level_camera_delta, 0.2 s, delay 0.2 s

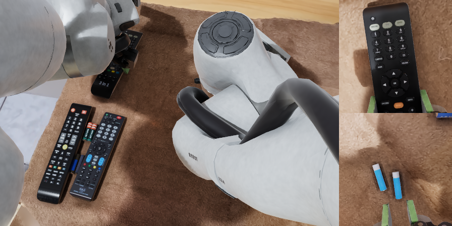R 124 681 395, 16 96 24, 73 5 -68, 23. L -126 718 538, 11 97 22, 93 -2 -36, 51. Camera 750, 0 87 49, 100 0 0

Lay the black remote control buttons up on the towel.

R505505501497504493501 L500514505502501501460
